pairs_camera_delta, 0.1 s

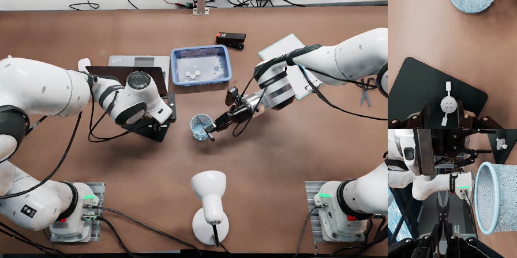R 59 5 920, -87 47 -15, 2 33 94, 17. L -157 -28 1052, 3 34 94, 10 94 -34, 42. Camera 1028, -2 -32 -95

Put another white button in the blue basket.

R: position x=+0 y=+0 z=+0 grip=-1 | L: position x=-10 y=+11 z=+9 rotation rx=+0.5 ry=-0.2 rz=+0.3 grip=-1
